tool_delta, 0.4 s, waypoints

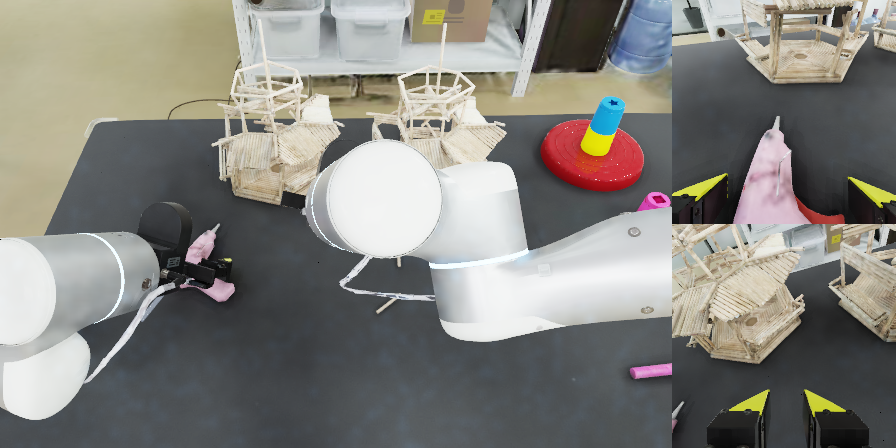R -34 602 565, -19 73 66, 96 28 -3, 22. L -223 673 534, 25 71 66, 94 0 -35, 85. Camera 690, -1 74 67, 100 2 0

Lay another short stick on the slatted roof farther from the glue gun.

R468620487477508480501 L500500500500500500501
